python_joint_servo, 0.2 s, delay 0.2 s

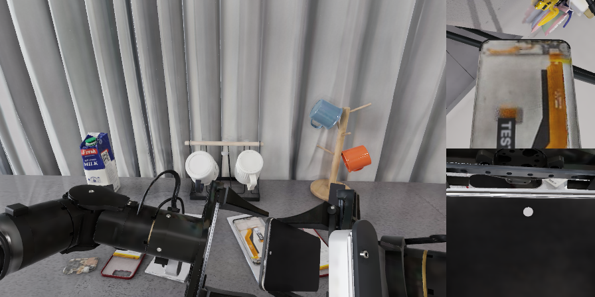R joints 24 57 -48 55 33 -110, 239 -86 236, 59 73 -36, 67 -19 72, 73. L joints -27 94 -71 -81 62 -35, 270 -43 213, 0 -96 -28, 71 -20 68, 99. Camera 5 -8 476, 92 0 -39, 0 -100 0
right.servo_j([0.416, 0.998, -0.842, 0.968, 0.571, -1.926])
right.gripper.move(0.073)
left.servo_j([-0.470, 1.637, -1.246, -1.415, 1.080, -0.602])
left.gripper.move(0.099)

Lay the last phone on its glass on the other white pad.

right.servo_j([0.415, 1.055, -0.832, 1.045, 0.601, -1.947])
right.gripper.move(0.061)
left.servo_j([-0.515, 1.649, -1.229, -1.435, 1.045, -0.610])
